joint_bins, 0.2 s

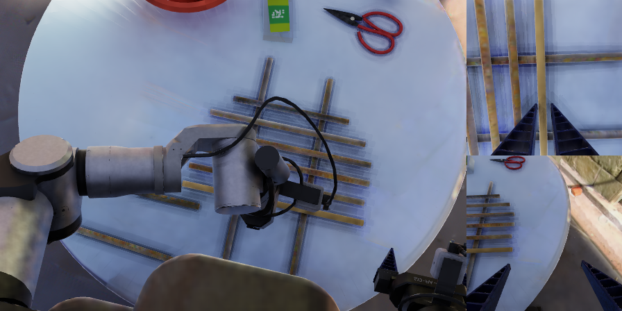R joints 42 -44 3 -145 -8 44 -57, 244 -315 131, 71 0 -71, 1 -100 0, 103. L joints -55 23 -67 -88 53 70 107, 296 -51 31, 0 -29 -96, -100 0 0, 21. Camera 136 -15 1143, 21 5 -98, 21 -98 0

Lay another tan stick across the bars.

128 128 128 128 128 128 128 254 126 139 132 109 133 138 123 74
